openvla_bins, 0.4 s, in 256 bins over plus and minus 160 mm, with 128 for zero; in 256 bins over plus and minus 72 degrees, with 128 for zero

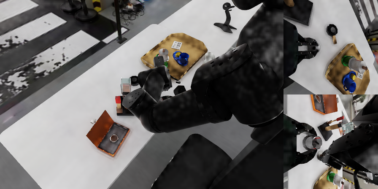R 87 47 1059, -67 -13 74, 64 -60 48, 56. L 81 -33 1156, -10 15 98, 98 -13 12, 15. Camera 918, 0 -62 -79

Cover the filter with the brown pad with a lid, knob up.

128 128 128 128 128 128 41 128 117 108 129 130 130 0
